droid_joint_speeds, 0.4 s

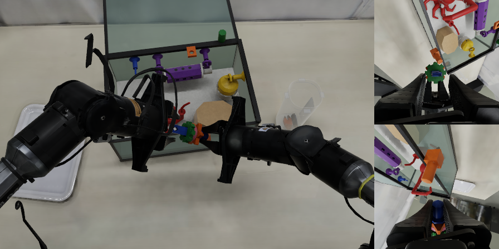R joints 32 80 -41 75 24 64, 260 -27 207, 37 72 -59, -92 22 -31, 14. L joints -38 82 -71 -14 55 -106, 254 40 271, 23 -44 -87, 90 -23 36, 35. Camera 3 4 852, 40 1 -92, -2 -100 -1

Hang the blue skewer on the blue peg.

[0.00, 0.00, 0.00, 0.00, 0.00, 0.00, 1.00, -0.01, 0.06, 0.03, -0.02, -0.07, 0.01, 0.66]
